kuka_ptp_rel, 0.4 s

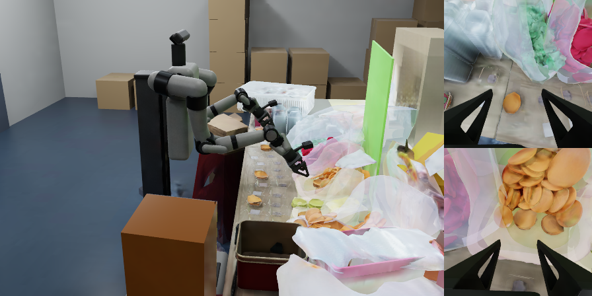R joints 9 -15 -16 -104 -18 62 -1, 592 -30 66, 66 11 -74, 17 -99 1, 68. L joints 24 25 38 -140 27 73 -11, 447 404 141, 69 12 -71, 17 -99 0, 89. Torso joints 634. Base. Camera 404 -1853 833, -9 93 -34, 99 10 0

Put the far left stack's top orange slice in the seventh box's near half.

R: PTP_REL {A1 -3.79, A2 -3.95, A3 5.22, A4 9.70, A5 -0.68, A6 -7.85, A7 1.25}
R: GRIP(75.8)
